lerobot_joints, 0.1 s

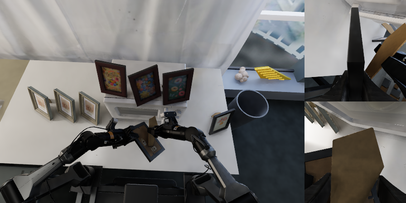R joints 25 72 -47 52 45 -17, 220 -47 226, 22 72 -66, 30 -69 -65, 58. L joints -36 63 -44 -36 37 -51, 176 43 235, 27 -70 -66, 40 -54 74, 13. Camera 4 -38 992, 43 1 -90, 7 -100 2
{"right_j1.pos": 24.6, "right_j2.pos": 71.7, "right_j3.pos": -46.6, "right_j4.pos": 51.8, "right_j5.pos": 44.7, "right_j6.pos": -16.6, "right_grip.pos": 58, "left_j1.pos": -36.3, "left_j2.pos": 63.1, "left_j3.pos": -43.7, "left_j4.pos": -35.5, "left_j5.pos": 36.9, "left_j6.pos": -50.9, "left_grip.pos": 13}

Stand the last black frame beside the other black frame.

{"right_j1.pos": 24.6, "right_j2.pos": 71.7, "right_j3.pos": -46.6, "right_j4.pos": 51.9, "right_j5.pos": 44.7, "right_j6.pos": -16.5, "right_grip.pos": 75, "left_j1.pos": -36.3, "left_j2.pos": 63.2, "left_j3.pos": -43.7, "left_j4.pos": -35.5, "left_j5.pos": 36.9, "left_j6.pos": -50.9, "left_grip.pos": 0}
